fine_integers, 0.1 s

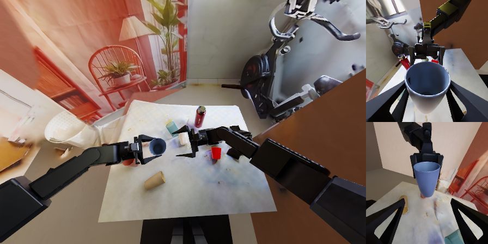R 394 53 254, -18 98 -8, 96 19 22, 98. L 368 129 284, 25 -93 -26, -96 -20 -21, 66. Base. Camera 217 24 760, 50 0 -87, 0 -100 0
39378,5285,25353,-9936,-15052,-12037,9830,36837,12909,28415,15073,-14463,13668,6567,0,0,0

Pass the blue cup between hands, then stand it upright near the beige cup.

39384,5280,25354,-9944,-15065,-12043,10000,36822,12855,28584,15010,-14422,13708,2452,0,0,4
